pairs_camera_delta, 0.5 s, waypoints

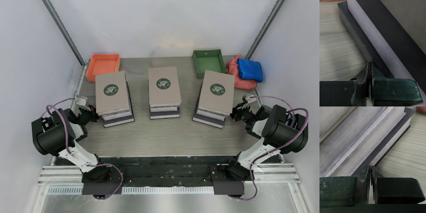R 392 17 928, -44 -56 70, 90 -24 36, 0. L -343 18 937, 37 -63 69, 93 18 -33, 0. Camera 853, -2 -50 -87

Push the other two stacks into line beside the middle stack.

R: position x=-38 y=-30 z=+9 rotation rx=-0.9 ry=-3.4 rz=-2.9 grip=+1 | L: position x=+46 y=-26 z=+11 rotation rx=-1.8 ry=+5.7 rz=+1.6
